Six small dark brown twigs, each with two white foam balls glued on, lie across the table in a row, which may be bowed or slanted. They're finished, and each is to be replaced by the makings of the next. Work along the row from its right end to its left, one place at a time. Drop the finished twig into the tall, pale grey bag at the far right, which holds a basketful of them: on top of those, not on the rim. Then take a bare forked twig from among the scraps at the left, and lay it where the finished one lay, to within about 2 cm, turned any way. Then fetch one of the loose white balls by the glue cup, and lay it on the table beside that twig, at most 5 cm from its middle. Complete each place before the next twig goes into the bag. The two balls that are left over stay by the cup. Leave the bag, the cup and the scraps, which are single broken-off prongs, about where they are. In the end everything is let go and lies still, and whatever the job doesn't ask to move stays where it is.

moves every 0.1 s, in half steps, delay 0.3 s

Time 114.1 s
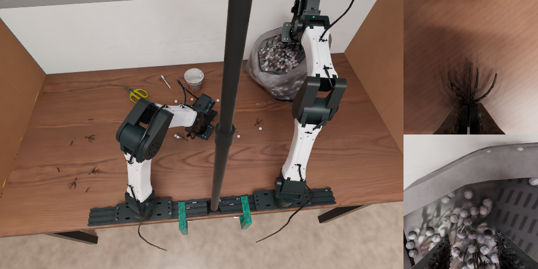C560 R590652454510568573599500486033 L503720382519594527584499445001

hold
hold
L498500500500500502527
L498500500500500502527
L498500500500500502515
hold
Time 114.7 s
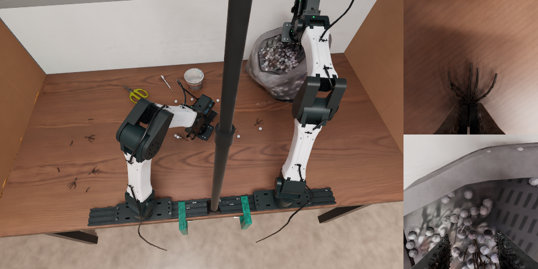C560 R590652454510568573599500486033 L503721381518595527584499445007

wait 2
R488500497 L500494502
R476500494498496500500 L502490502
R459500486498492500500 L505476506
R443500481496490502500 L507462511
R428500472494486501500 L507438517504500496500
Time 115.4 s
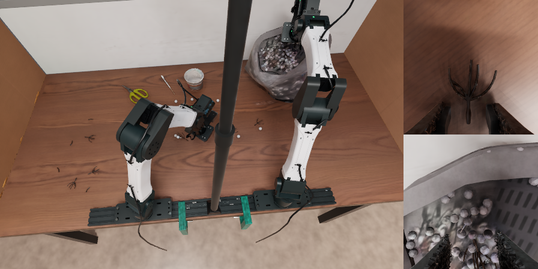C560 R590652454510568573599500487033 L503721381518595526584499445027

R419490465496484502500 L506416525508500495500
R413484456496484500500 L483408531513488493500
R414478454498484500500 L461406535515478491500
R416480455498484500500 L435426532513466491500
R420486455496486500500 L421446527511460493500
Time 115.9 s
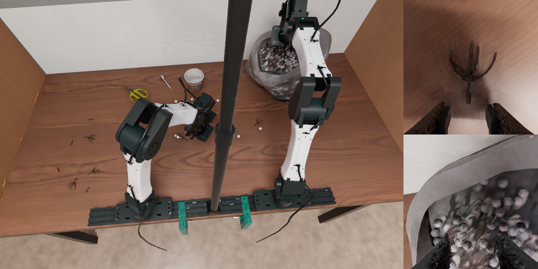C560 R578656453504571571600500495033 L501718378514597520584499446027

R422494455496486500500 L412466514506458497500
R422498455496486500500 L407478504502458500500
R424502455496486500500 L405478504502456500500
R423502459498486500500 L405476504504456500500
R425506459498488500500 L405476504504456500500
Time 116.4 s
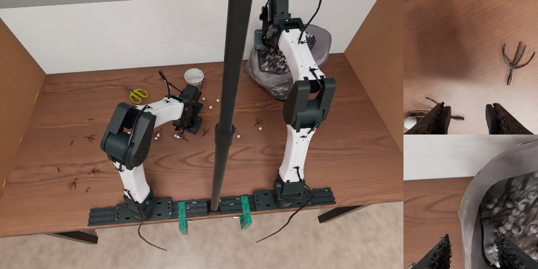C560 R560656447495573568600499507033 L489710382512596525593498464027

R427508462498488502500 L403478504504456500500
R429512462498488502500 L403478504504456502500
R431512462498488500500 L403478502504456502500
R431516462498486500500 L405478502504456502500
R431518462498486500500 L404480500504456502500
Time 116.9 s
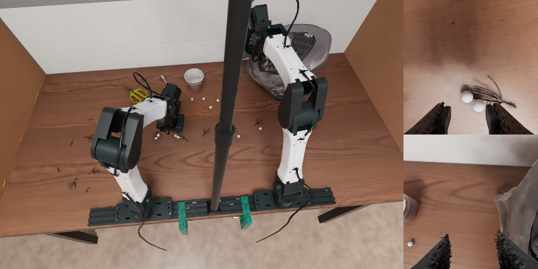C560 R543661442488576564598499519033 L471710381505597524600497491027

R433522462498486500500 L404480500504458502500
R435524464496486500500 L404480498504458502500
R433528464496486500500 L404480498504458502500
R433532466496488500500 L404478500504458502500
R431544466492486497500 L403478502504458502500
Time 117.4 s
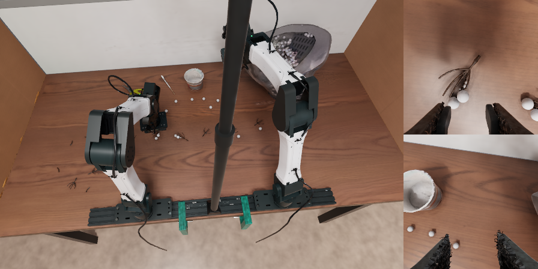C560 R527667437481577561595499530033 L452710381498598522598497519027

R433552466490486497500 L405476508504458504500
R432560470490486495500 L404476514506458505500
R432564470490486495500 L402480514504458504500
R433566468488486495500 L401484509502458502500
R433564468490486495500 L401484509502458504500
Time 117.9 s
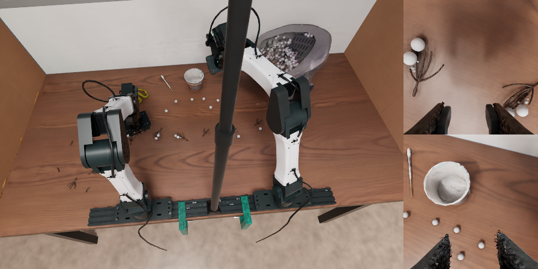C560 R512671432475578558591500541033 L435709379494598518589497546027

R432560470490486495500 L401484509502458504500
R430554472492486495500 L399484507502456504500
R428548474492486495500 L397484505502456504500
R428540478496486498500 L397484505500456504500
R428534478496484498500 L399486505500458504500
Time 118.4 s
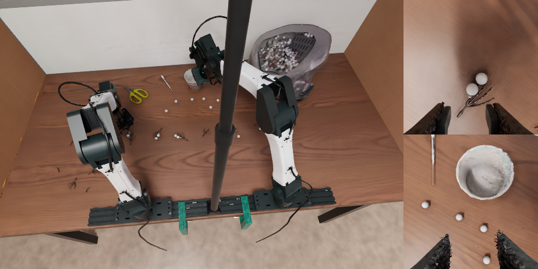C560 R498682427471581551586499550033 L417709380490598514573497568027

R428536478496484498500 L399488507502458504500
R426536477496484498500 L401492503502458504500
R426540473494484495500 L402492501500458504500
R426542471494482495500 L409496502500460504500
R426540473496482496500 L413496503502464504500
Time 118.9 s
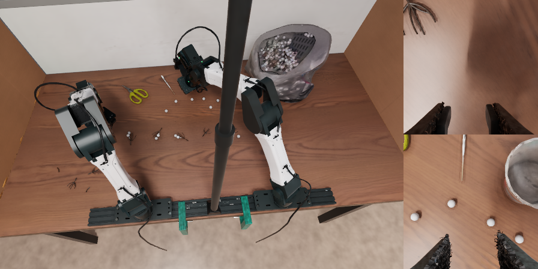C560 R483691423468583545581499559033 L399709380488599509552498585027

R430542472496482496500 L424498501502468504500
R428542472496480496500 L428496500500470504500
R434552472494482495500 L438496501499472506500
R440560475494482495500 L442496501499476506500
R458568478496486498500 L450494500499480506500
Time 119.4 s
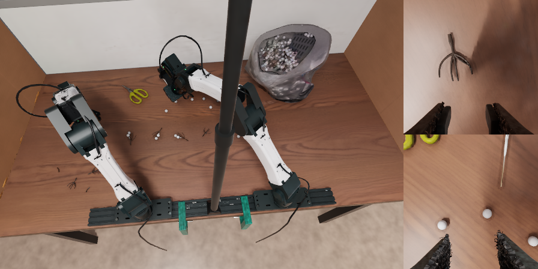C560 R468699419465585540575499567033 L385711380489599505531499595027

R473564482496490498500 L456492498501484506500
R483556484496494500500 L464492497501488506500
R493548483494496497500 L470490497501490506500
R500554480492496495500 L474490500499492506500
R502556478492496495500 L476490500499494506500
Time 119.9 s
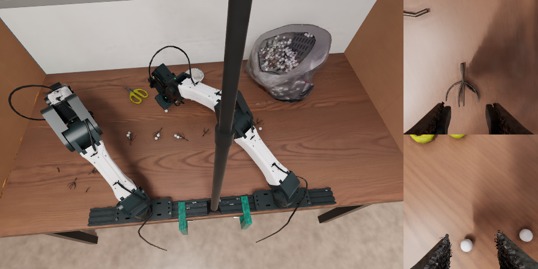C560 R458709417463585537570499572033 L378713380489599503520499598027

R502556478492496495500 L476488500499494506500
R504556478493496493500 L476488498499496506500
R504552478493496493500 L476488498501496506500
R504550478492496495500 L480492496501496506500
R504548478494496495500 L488496497
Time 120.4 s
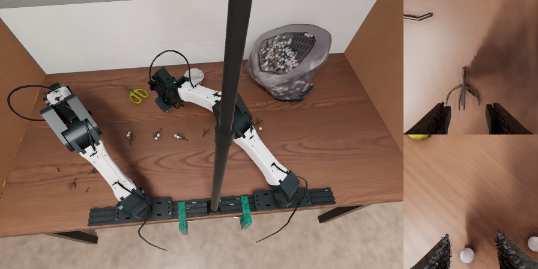C560 R457714418462585538569499572033 L377713380489599502518500598027

R504548478492496495500 L494496499
R504542478492496495500 L496496502
R502534480494496495500 L498496502
R502530480494496495500
R504530478492496495500
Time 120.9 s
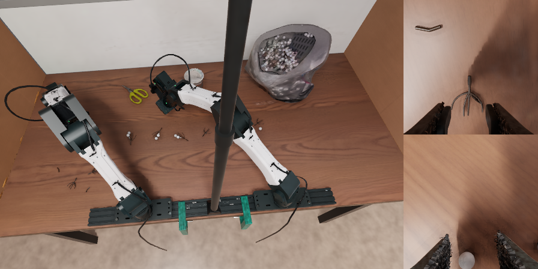C560 R457718418463585537569499572033 L375712380487599502516500599027

R504530478492496495500
R504530480492496495500
R502524482494496495500
R501516488
R503508492
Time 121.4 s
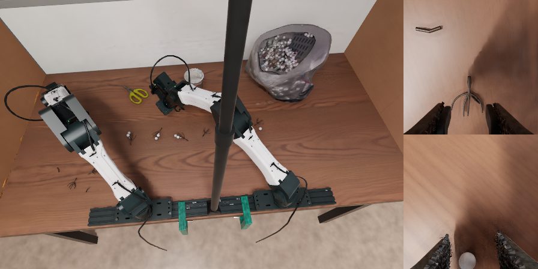C560 R457719417463585537569499572033 L374712380487599502516500599027

R502504496
hold
hold
hold
R502500500500500500477
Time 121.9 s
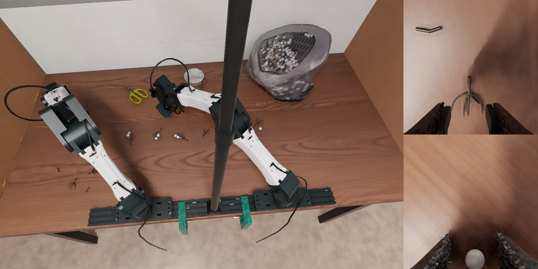C560 R457722415463586534568500573033 L374712380487599502516500599027

R502500500500500500477
R504500502500502498489
R506500505
R504498504
R504498504
R504494504
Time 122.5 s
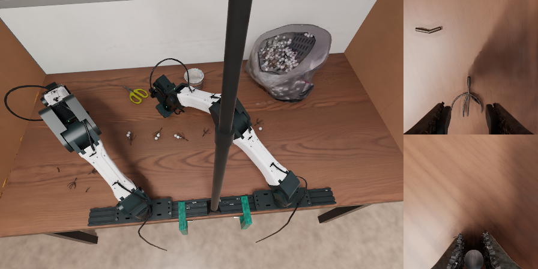C560 R457722414462586533567501574012 L374712380486599502516500599027

R501488506
R499476506
R497464508
R504446502
R508428501505500506500
R506430503507500509500
R499430506507500509500
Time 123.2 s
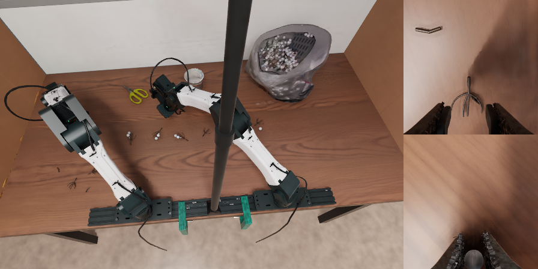C560 R459722413466589531568500574012 L374712380486599502516500599027

R491434513509500511500
R491436515509500511500
R489436515509500511500
R489436515509500511500
R489442513509500511500
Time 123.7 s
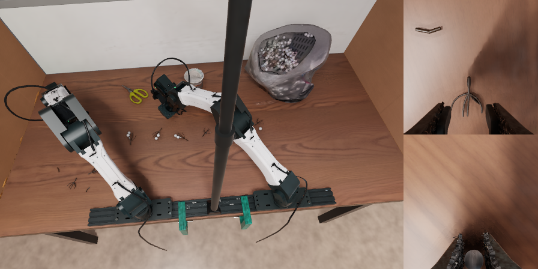C560 R461721411468590530568500574012 L374712380486599502516500599027

R491456511507500509500
R493478507504500504500
hold
R498506502
R498506502
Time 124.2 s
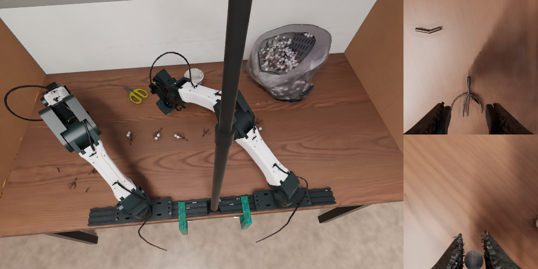C560 R459713413464587534567500574012 L374712380486599502516500599027

R498506502
R498506502
R500510500
R502514498
R502516496
R502516496
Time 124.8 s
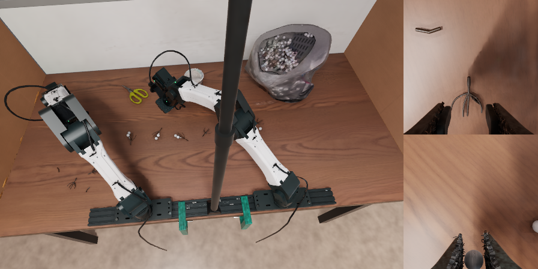C560 R459711413463586534567500574012 L374712380486599502516500599027

R504516496
R513512491
R521508486496502496500
R536504475494502495500
R543480472496504498500
R553456468500504500500
R557438471504506502500
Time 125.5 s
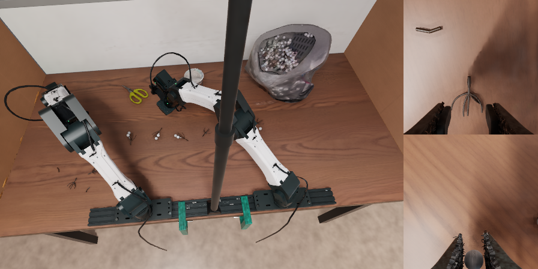C560 R461715412465588532567500574012 L374712380486599502516500599027

R563438467502506502500
R569452466500508502500
R573466464500508500500
R574474462498510500500
R572476462498510500500
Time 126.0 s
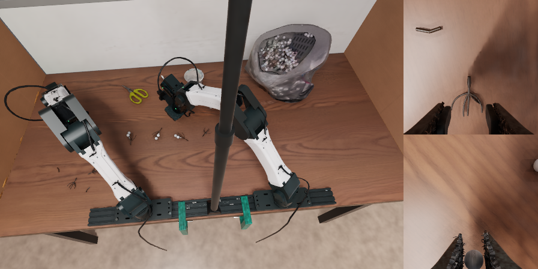C560 R471713403469591529568500574012 L374712380486599502516500599027

R572474462498510500500
R574474462498510500500
R572476462498510500500
R572478462500508500500
R572480460498508500500
